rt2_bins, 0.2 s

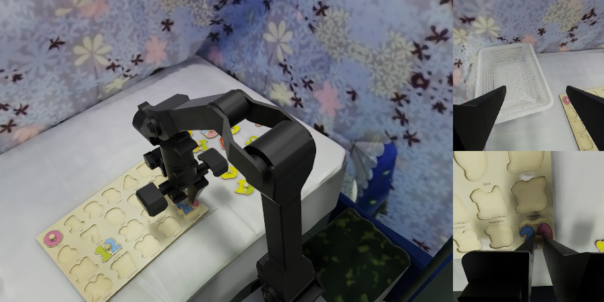R 293 -206 40, -2 -1 -100, 1 -100 1, 7. L 353 231 289, 77 -1 -64, 0 -100 1, 86. Camera -126 -18 698, 55 -38 -74, -60 -80 -3

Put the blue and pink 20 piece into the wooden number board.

0 128 128 125 128 128 128 255 128 128 128 128 128 128 0
